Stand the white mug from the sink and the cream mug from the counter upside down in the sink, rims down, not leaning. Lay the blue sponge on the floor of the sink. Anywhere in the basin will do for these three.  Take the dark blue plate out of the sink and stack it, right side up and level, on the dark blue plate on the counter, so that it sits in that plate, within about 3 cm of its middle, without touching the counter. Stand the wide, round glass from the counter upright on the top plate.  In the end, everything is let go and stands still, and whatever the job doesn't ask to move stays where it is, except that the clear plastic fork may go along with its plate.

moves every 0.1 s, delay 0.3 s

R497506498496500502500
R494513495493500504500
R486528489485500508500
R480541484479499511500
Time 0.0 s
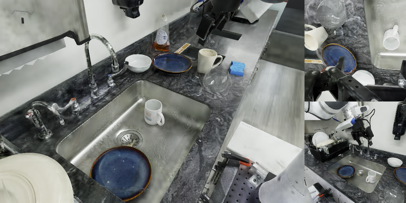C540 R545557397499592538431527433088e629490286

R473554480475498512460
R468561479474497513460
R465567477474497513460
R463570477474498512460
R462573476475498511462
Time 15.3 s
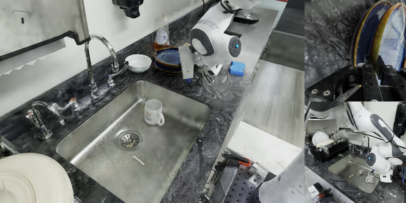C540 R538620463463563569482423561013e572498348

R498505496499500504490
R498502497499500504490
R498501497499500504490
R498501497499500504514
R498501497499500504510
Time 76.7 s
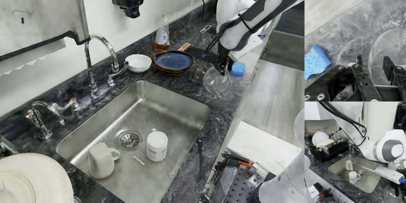C540 R589613442529594516417533455038e600486338

R501504505499501500463
R501504505499501500465
R500503506499500500475
R499502505499500500485
R498500503499500500493
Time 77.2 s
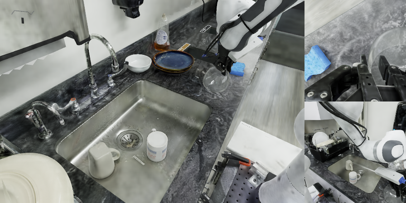C540 R589614442529594516417533455020e600486338

R498500501499500500493
R499500498499500500493
R500500497
R501500497
R501500497
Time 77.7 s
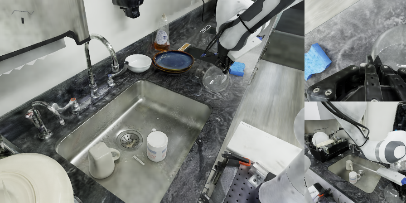C540 R589615444529594516417533455006e600487340

R501500497
R501497497
R500493498
R500483498
R500473498
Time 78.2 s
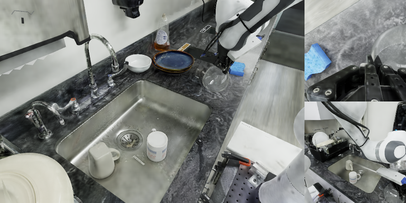C540 R589615444529594515417533455006e600487340

R500463499
R500457500
R500461499
R500467498
R500478498
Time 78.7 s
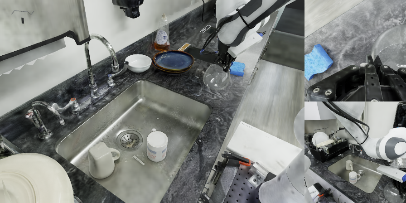C540 R589610444530595514416533456006e600486338

R501485498
R500490498
R500491498
R500491499
R500491499
